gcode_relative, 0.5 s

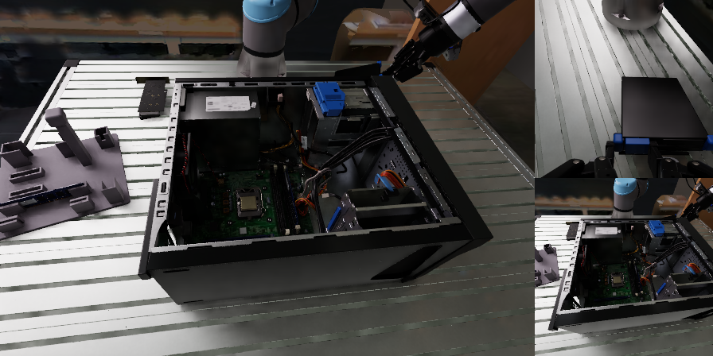R 138 320 81, -18 -45 -88, -93 38 0, 39. Camera 755 -111 474, -60 13 -79, 12 99 7

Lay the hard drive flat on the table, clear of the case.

G91 G1 X2.7 Y6.1 Z-26.7 A-12.2 B4.7 C-0.7 S0.0
